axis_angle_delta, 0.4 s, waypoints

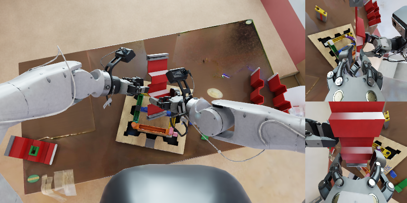R 435 -3 232, 44 65 -61, 41 -76 -51, 88. L 449 57 276, 18 -73 -66, -44 -66 61, 18. Camera 190 16 1005, 28 1 -96, 4 -100 0

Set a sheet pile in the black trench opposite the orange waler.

right position: 0.0 0.0 0.0; rotation: 0.69 -0.62 -0.36 0.1; gripper: 4.8
left position: 0.5 -2.3 -2.1; rotation: -0.89 0.40 0.23 0.7; gripper: 1.7
